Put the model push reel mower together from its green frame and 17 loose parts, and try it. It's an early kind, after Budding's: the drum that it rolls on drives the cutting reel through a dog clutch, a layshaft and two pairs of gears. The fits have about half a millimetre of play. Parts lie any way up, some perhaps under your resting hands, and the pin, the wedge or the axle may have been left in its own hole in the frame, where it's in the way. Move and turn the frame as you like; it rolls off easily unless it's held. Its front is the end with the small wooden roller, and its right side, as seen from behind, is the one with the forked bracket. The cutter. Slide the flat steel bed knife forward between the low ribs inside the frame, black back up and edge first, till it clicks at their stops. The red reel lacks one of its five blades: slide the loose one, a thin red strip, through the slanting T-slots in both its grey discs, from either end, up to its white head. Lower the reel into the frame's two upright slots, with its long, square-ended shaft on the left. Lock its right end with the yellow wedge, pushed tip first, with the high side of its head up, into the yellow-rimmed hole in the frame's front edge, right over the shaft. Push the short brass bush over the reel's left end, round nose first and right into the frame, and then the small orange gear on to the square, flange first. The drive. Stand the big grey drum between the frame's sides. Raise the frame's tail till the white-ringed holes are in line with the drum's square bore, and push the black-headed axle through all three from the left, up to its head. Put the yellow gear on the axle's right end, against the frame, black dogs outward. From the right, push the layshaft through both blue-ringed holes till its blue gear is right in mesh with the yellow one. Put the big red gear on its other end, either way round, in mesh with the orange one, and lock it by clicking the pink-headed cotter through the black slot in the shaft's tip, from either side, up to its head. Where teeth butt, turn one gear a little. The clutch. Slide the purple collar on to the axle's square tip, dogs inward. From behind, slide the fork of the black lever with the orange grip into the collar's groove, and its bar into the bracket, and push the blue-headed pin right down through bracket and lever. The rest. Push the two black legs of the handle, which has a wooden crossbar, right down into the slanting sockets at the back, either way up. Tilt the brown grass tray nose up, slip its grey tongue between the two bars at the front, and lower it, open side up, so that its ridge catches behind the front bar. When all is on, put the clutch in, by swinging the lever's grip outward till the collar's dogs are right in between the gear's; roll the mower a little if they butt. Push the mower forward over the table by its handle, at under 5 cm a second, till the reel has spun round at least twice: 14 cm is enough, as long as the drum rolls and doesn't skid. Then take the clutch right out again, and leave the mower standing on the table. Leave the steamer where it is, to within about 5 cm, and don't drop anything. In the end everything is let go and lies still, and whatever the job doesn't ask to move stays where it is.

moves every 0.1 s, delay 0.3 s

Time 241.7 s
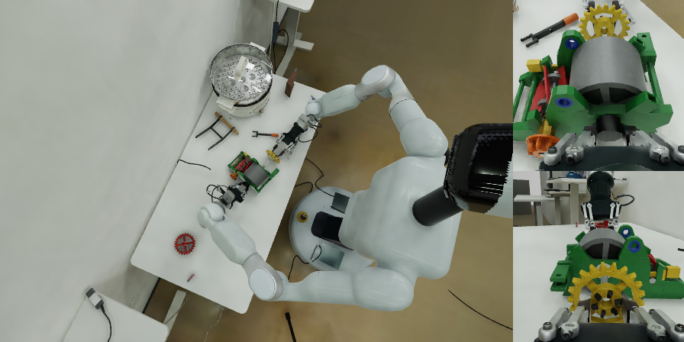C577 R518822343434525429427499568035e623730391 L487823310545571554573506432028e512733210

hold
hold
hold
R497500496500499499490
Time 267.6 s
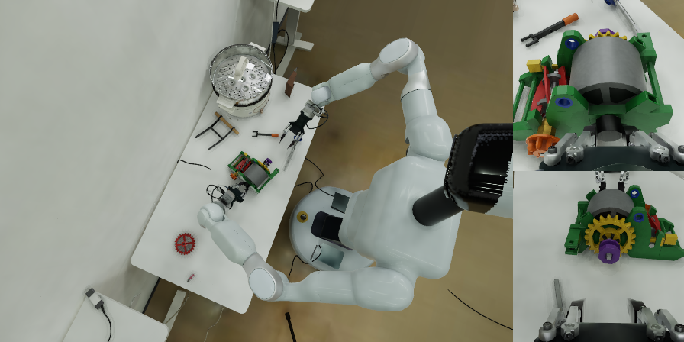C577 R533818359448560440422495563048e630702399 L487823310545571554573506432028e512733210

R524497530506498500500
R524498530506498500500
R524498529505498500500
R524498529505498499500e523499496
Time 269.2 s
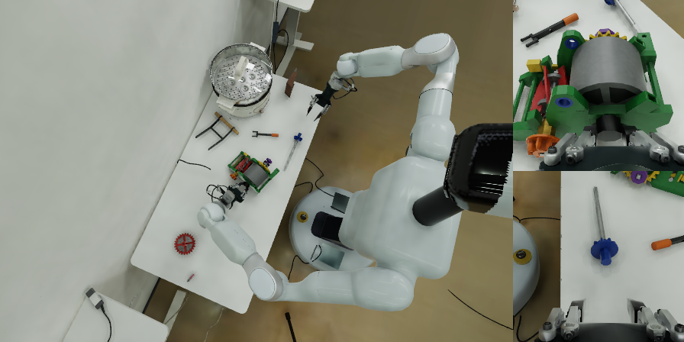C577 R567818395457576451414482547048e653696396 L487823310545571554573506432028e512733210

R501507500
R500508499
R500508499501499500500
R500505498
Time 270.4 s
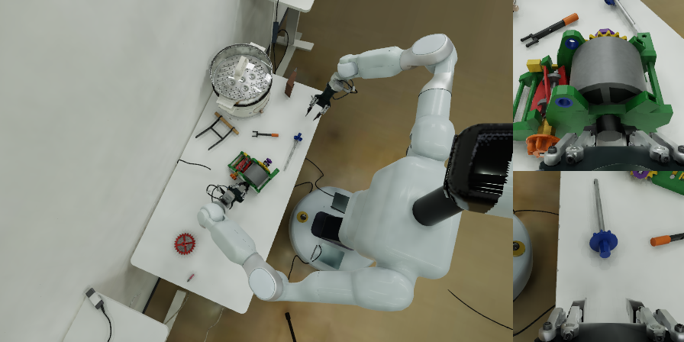C577 R565820393450573454415468541040e654696395 L487823310545571554573506432028e512733210

R503499486506496513500
R501499486506496513500
R502500486507497513500
R500502487508497513500
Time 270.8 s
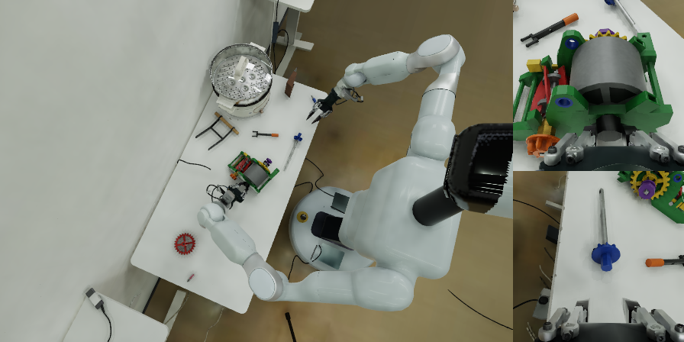C577 R565820389439567457420449533038e657696394 L487823310545571554573506432028e512733210

R500504486507497512500
R501504490504498506500
R500505492
R495504496
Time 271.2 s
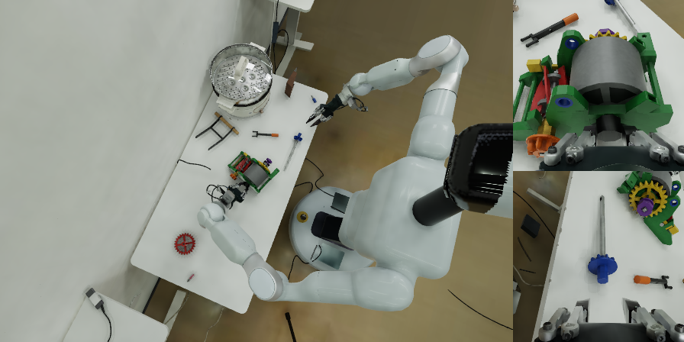C577 R564820384428558462432430522038e658696394 L487823310545571554573506432028e512733210

R494504495
R494504496
R495504496
R495504496
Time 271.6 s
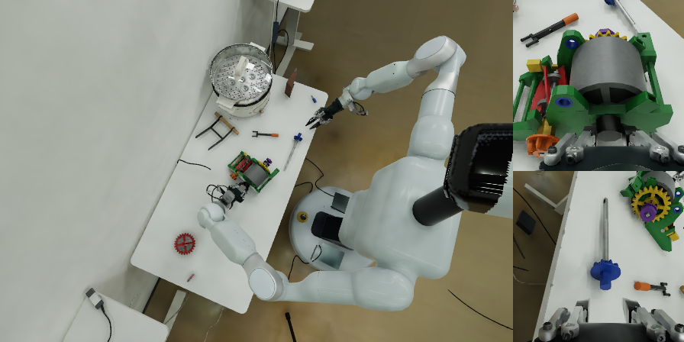C577 R562821382428558461432430521038e656697395 L487823310545571554573506432028e512733210

R497503498
R498501499
hold
hold
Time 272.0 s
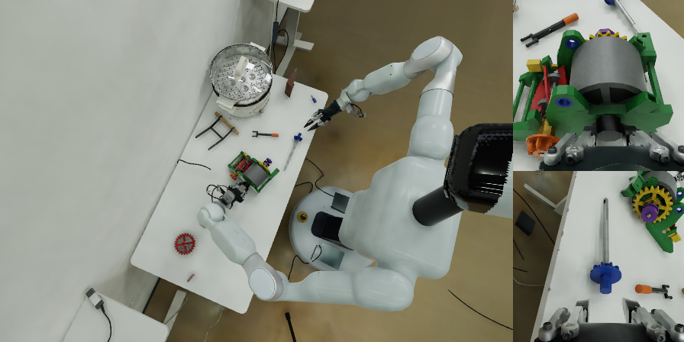C577 R561822381429558461432430521038e654698395 L487823310545571554573506432028e512733210

hold
R493505493
R487509487500501501500
R488507484
R491508487
R491507491
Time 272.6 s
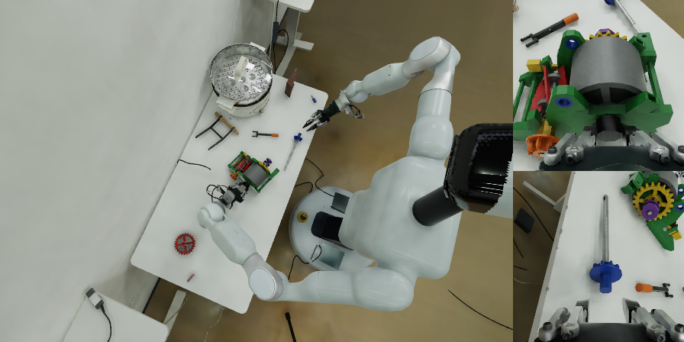C577 R557824379428558462433429521038e652699396 L487823310545571554573506432028e512733210

R491507492
R493506495
R496504497
R496504498
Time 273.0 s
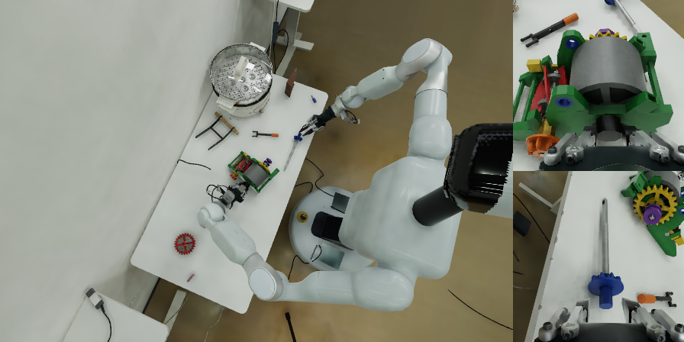C577 R554827375428557462433429522038e648701397 L487823310545571554573506432028e512733210

R495504498
R495504497
R495504498
R497503499
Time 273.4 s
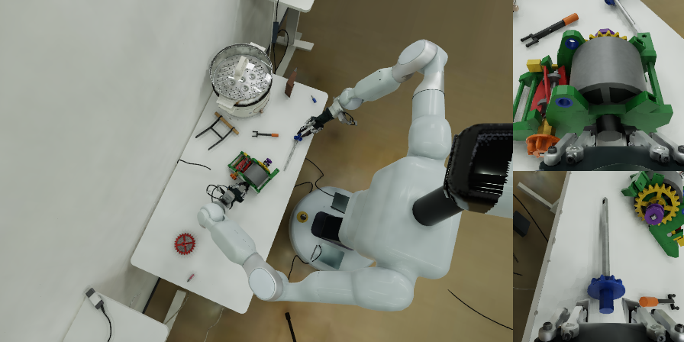C577 R552828374428558462432429521038e645702397 L487823310545571554573506432028e512733210

hold
hold
hold
R501501501500501499462
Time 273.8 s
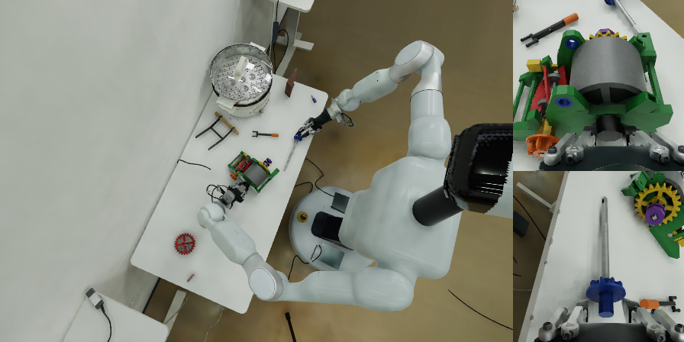C577 R551829373427557462433429522038e644703397 L487823310545571554573506432028e512733210

R501501501500501499462
R500499500500500500475
R500499500500500500486
R500499500500500500486
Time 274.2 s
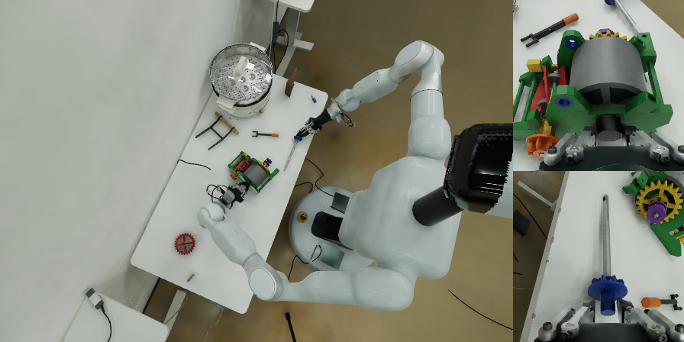C577 R551830374428558462432430522016e644703397 L487823310545571554573506432028e512733210

R500499500500500500486
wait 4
L500500500500500500518
L500500500500500500518
L500500500500500500515
L500500500500500500505
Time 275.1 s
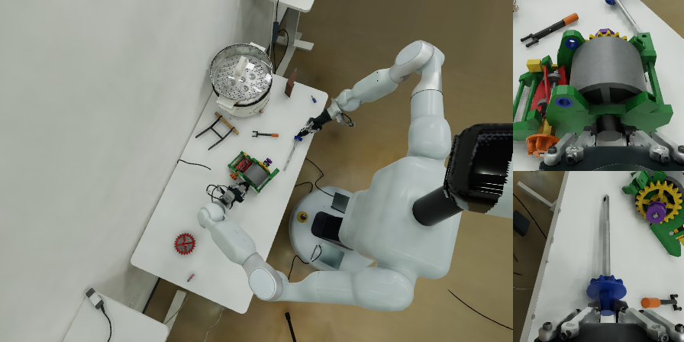C577 R551830374428558462432430522016e644703397 L487824310545571554573506432029e512733210

hold
hold
hold
R500487500 L496494495
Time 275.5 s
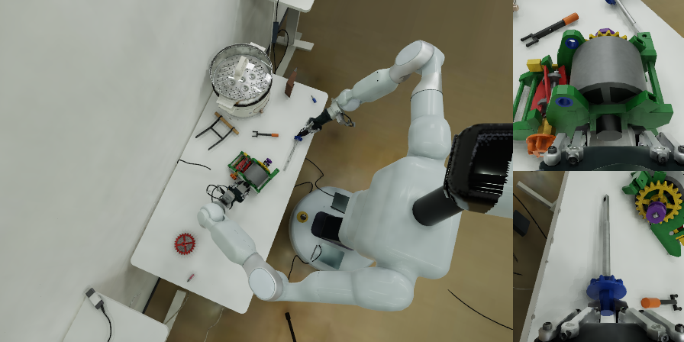C577 R551830374428558462432430522016e645702397 L487824310545571554573506432045e512733209

R499473500 L493488490
R496473502493502496490 L487480485
R495482503487503492490 L485474484
R491487505487504490490 L492481489503498508500
R490490506488504489490 L500490496504495515500
R488490504488504490490 L513494497504497517500
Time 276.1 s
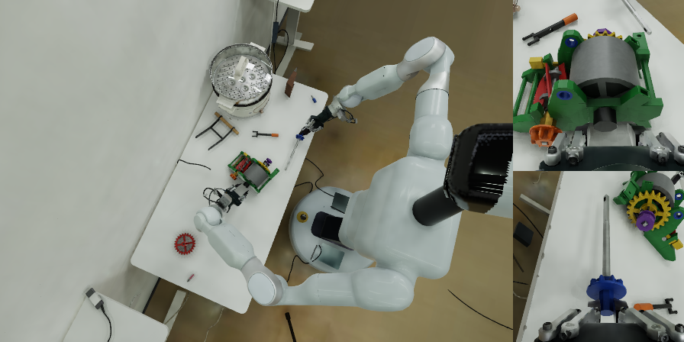C577 R551822373433560456426441532016e649699397 L482817304543572555574508433045e512730200

R488491504488504489490 L519494500504498517500
R487493503488503488490 L518494500504497516500
R485493504489503488490 L517494499503497516500
R486495504489503488490e484508502 L516495499502497517500
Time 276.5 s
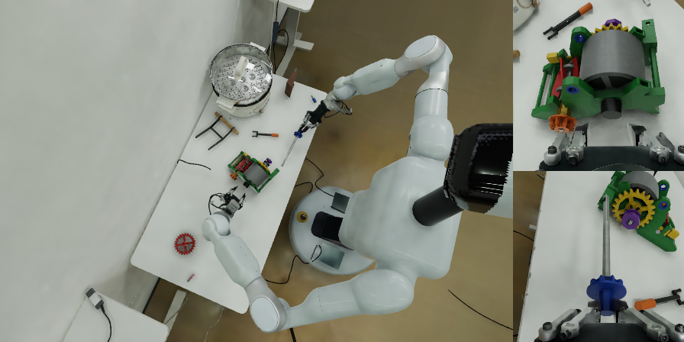C577 R549819374442562448419463546016e646699397 L482815302518577561574531440045e515726184

R486495504489504488490e484510502 L516494499502498517500
R487498504490504486490 L516495498501497516500
R488499502490504486490 L515496498501496516500
R485497502491504487490 L516496499501497516500
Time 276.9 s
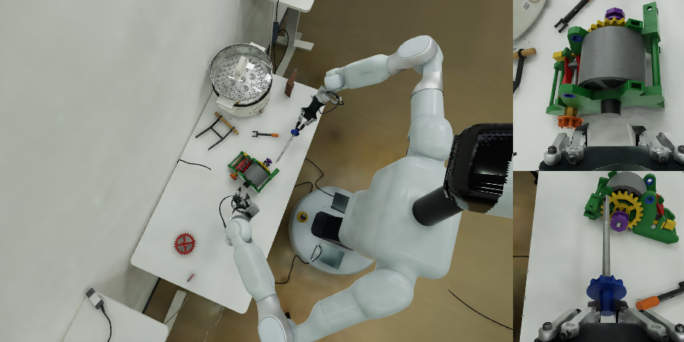C577 R545816375449563441417484554016e640701398 L484813301496577564568549445045e519725174

R486498503491504486490 L516498499500497516500
R485497502491504485490 L512505505500498510500
R486497502493503487490 L510512511500500503500
R488498501496502493490 L502509509
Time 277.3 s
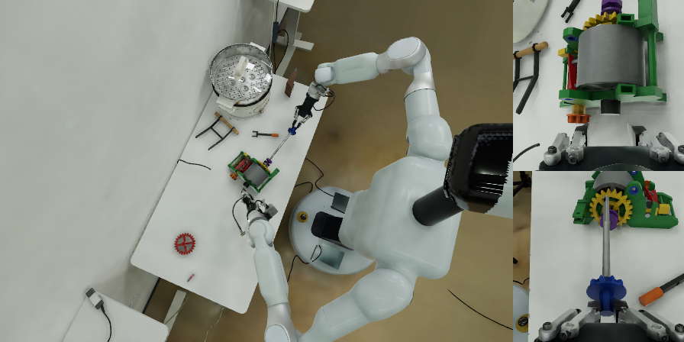C577 R542816376461564434421515560016e631703398 L487812299471572563556566450045e523727169

R489498501495502490490 L499504503e502508503
R490498500493503486490 Le503506499
R489499499496502492490e484509497
R491501497499501497490e493506498
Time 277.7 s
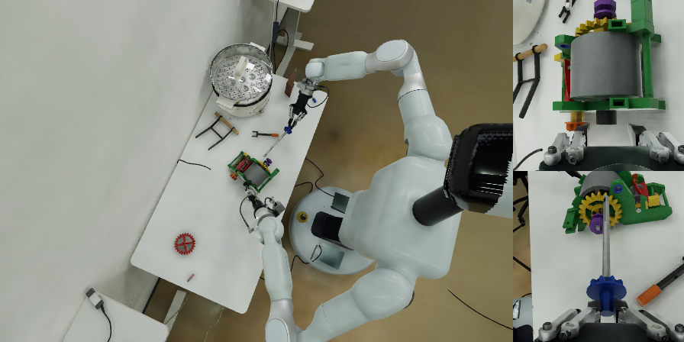C577 R539815376469564430427531561016e623705398 L488815302470572562554567449045e523729170

R494501496
R493500495499500498490
R492499495
R491499495499500499490
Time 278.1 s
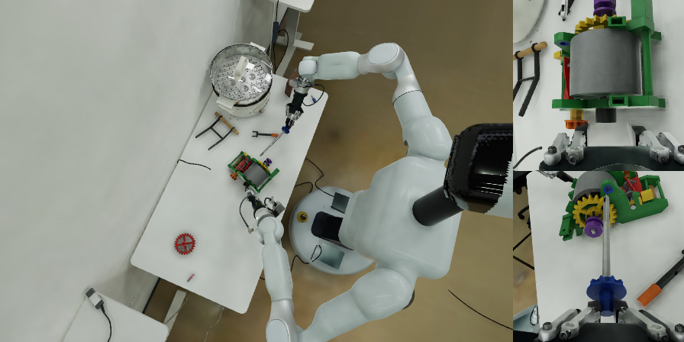C577 R536814375473564428431539561016e617708397 L488815302470572562554567450045e524730170

R493499496
R495499498
R497499499
R497499499
